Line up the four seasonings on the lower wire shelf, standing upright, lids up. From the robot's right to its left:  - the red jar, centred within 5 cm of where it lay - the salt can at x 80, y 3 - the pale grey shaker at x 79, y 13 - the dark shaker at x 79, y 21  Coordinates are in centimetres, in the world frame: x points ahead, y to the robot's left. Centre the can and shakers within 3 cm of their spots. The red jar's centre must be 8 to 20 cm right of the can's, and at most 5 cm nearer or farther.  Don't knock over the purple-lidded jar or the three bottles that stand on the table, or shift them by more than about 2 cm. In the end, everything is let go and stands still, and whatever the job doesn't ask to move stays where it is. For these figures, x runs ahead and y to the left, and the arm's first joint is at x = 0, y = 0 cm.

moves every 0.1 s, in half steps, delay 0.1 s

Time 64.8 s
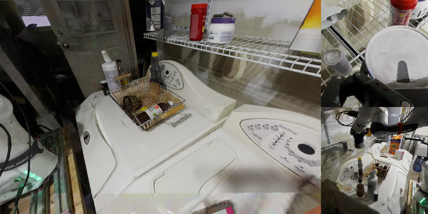C538 R498503429570571493489501401086e380473338

R581506532503486501490
R590504540502486499490
R595500549502486499490
R606498559502486499490
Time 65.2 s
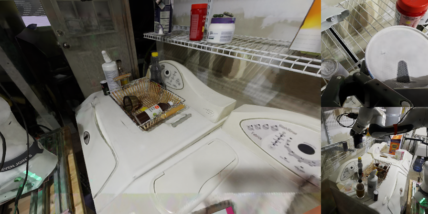C538 R508507429569572497495501400086e383474341

R594494554502488496490
R591494558502490496490
R582494559502492496490
R576492560502494496490
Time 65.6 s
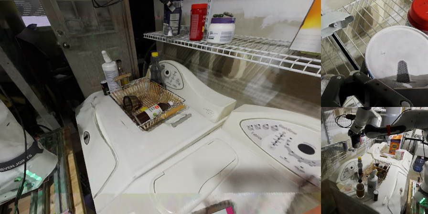C538 R518510432568573499498501400086e388478347

R568490558502494496490
R555488551502494496490
R540494546502494496490
R530498540502494496490
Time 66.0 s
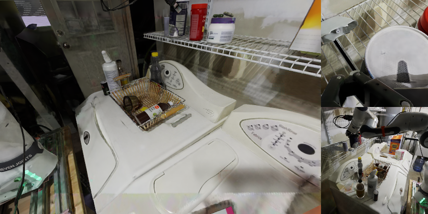C538 R524511435569573499498501400086e392481352

R523502535502494496490
R522504534503494498490
R520498530505496497490
R519498528505496497490
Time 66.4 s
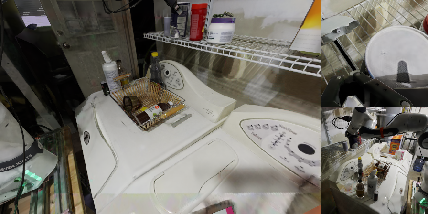C538 R525513436569573499498500400086e393482353

R519500528505496497490
R518504527505496497490
R517508525505496497490
R517504525505496497490
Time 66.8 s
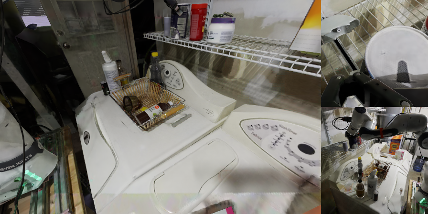C538 R525514436569572500499500400086e393483353

R516504523505496497490
R515504521
R515504521
R513504523
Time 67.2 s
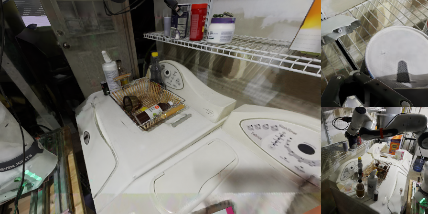C538 R525514437569572500500500400086e393483353

R512504521
R512504521
R512504521
R512504521
R512504521
R513504518
R512504516
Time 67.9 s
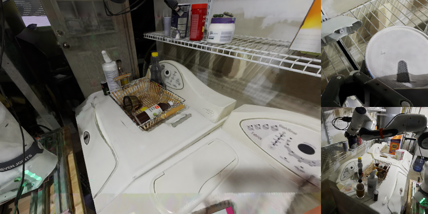C538 R526514438570571501501501400086e393483353

R510504513
R507504512
R507504512
R502502508503504501490
R498500504505506501490
R498500504505506501514
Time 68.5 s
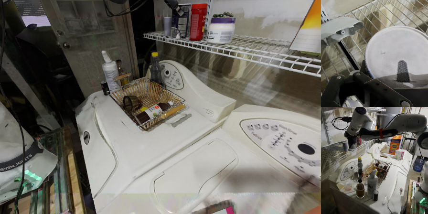C538 R526514438570571502500502400086e394483353

R498500504505504501500
R496500505
R496502505
R496504500
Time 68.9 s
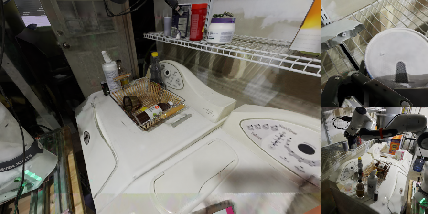C538 R526513439571571503500504400088e394483353

R495506499
R495506499
R495508499
R495508499
R495508499
R495508499
R495508499
R495496499
R495486499
R494472497
R494462497
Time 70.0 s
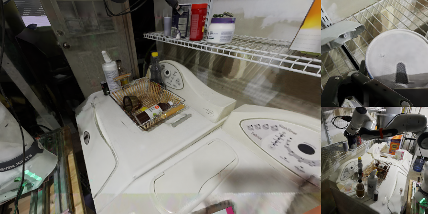C538 R526511439571570503499506400088e394483353

R489458497
R486460496495500503500
R480470498493500504500
R476478498494500506500
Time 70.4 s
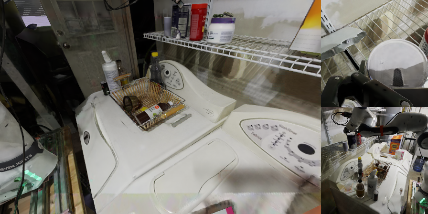C538 R526504439572570503498507400088e393483353

R477488497494500506500
R484496496494498506500
R487500494496498505500
R490504494496498505500
